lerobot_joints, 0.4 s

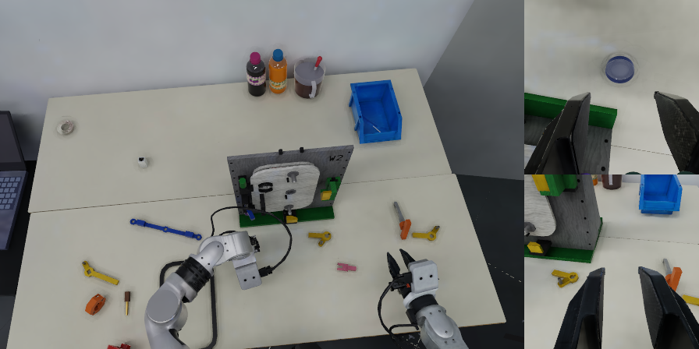R joints 22 -53 -42 -40 72 43 0, 271 -263 179, 93 15 -33, 16 -99 -1, 24. L joints -82 37 -71 25 25 -33 -69, 345 65 63, 22 -4 -97, -19 98 -8, 46. Camera 79 22 1017, 44 -2 -90, -8 -100 -2
{"right_j1.pos": 22.3, "right_j2.pos": -53.3, "right_j3.pos": -42.1, "right_j4.pos": -40.4, "right_j5.pos": 71.5, "right_j6.pos": 42.5, "right_j7.pos": 0.0, "right_grip.pos": 29, "left_j1.pos": -82.5, "left_j2.pos": 36.9, "left_j3.pos": -71.4, "left_j4.pos": 24.9, "left_j5.pos": 25.0, "left_j6.pos": -32.8, "left_j7.pos": -69.5, "left_grip.pos": 56}

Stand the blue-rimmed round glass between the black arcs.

{"right_j1.pos": 22.3, "right_j2.pos": -53.3, "right_j3.pos": -42.1, "right_j4.pos": -40.4, "right_j5.pos": 71.5, "right_j6.pos": 42.5, "right_j7.pos": 0.1, "right_grip.pos": 30, "left_j1.pos": -84.1, "left_j2.pos": 35.2, "left_j3.pos": -74.0, "left_j4.pos": 23.3, "left_j5.pos": 28.5, "left_j6.pos": -34.4, "left_j7.pos": -70.8, "left_grip.pos": 56}
